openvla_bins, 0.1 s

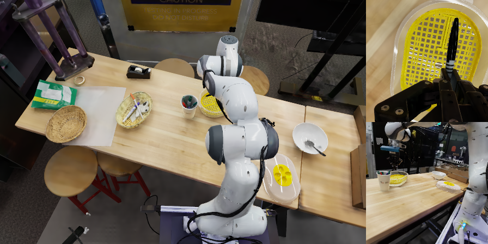R 189 -163 1304, 1 50 87, -38 -80 46, 9. Camera 1202, 0 -47 -88

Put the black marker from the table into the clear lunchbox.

130 129 131 128 129 130 0
